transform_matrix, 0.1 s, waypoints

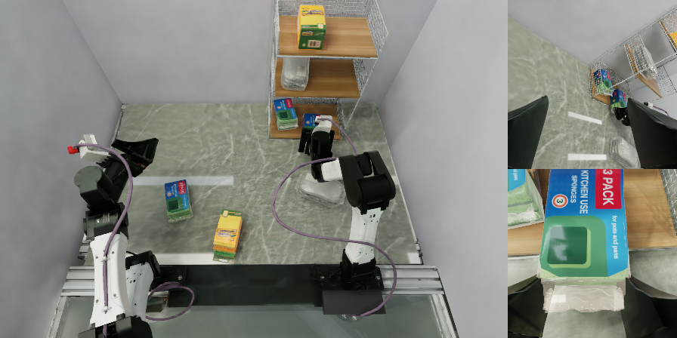R 507 -241 55, 93 -8 -35, -9 -100 -1, 65. L 295 295 312, 99 -15 -2, -8 -67 73, 85. Camera -170 0 974, 51 -1 -86, 0 -100 1
right matrix: 0.352 -0.086 0.932 0.507 -0.036 -0.996 -0.079 -0.241 0.935 -0.006 -0.354 0.055; gripper: 0.065
left matrix: 0.121 -0.083 0.989 0.295 0.724 -0.675 -0.145 0.295 0.679 0.733 -0.022 0.312; gripper: 0.085

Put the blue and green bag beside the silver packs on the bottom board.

right matrix: 0.369 -0.034 0.929 0.560 -0.008 -0.999 -0.033 -0.231 0.929 0.005 -0.370 0.055; gripper: 0.049
left matrix: 0.123 -0.085 0.989 0.295 0.723 -0.675 -0.147 0.296 0.680 0.733 -0.021 0.312
